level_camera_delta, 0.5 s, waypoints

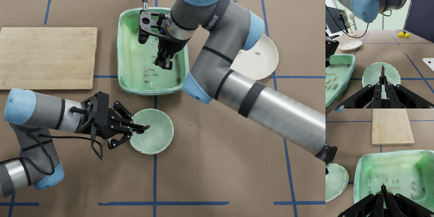R -4 705 412, -29 96 0, 0 0 100, 4. L -59 717 204, 82 58 -1, -1 0 -100, 11. Camera 796, 1 94 35, 100 -1 0

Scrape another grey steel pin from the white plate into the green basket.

R498518531500500491496 L499501500500500500490
